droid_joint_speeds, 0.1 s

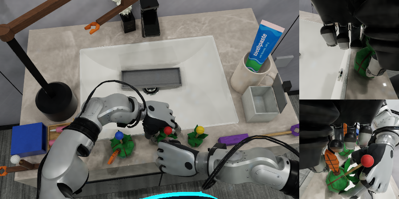R joints -34 -61 45 -38 -76 -26 16, 222 -32 60, 53 3 -85, 7 -100 0, 27, tips -10 -77 149, -11 -119 146, 6 -80 107, 19 -83 99, 33 -86 91. L joints -69 25 -60 49 22 -57 -30, 277 -27 28, -33 -11 -94, 24 -97 3, 44, tips -8 65 148, -11 124 145, 7 78 106, 19 80 98, 33 85 91. Camera 76 30 669, 44 -4 -90, -8 -100 0

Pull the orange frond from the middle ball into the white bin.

[0.00, 0.02, 0.01, 0.01, 0.00, 0.00, 0.00, 0.69, 0.000, 0.000, 0.000, 0.000, 0.000, 0.000, 0.000, 0.000, 0.000, 0.000, 0.000, 0.000, 0.000, 0.000, 0.000, 0.00, 0.00, 0.00, 0.00, 0.00, 0.00, 0.00, 0.63, 0.000, 0.000, 0.000, 0.000, 0.000, 0.000, 0.000, 0.000, 0.000, 0.000, 0.000, 0.000, 0.000, 0.000, 0.000]
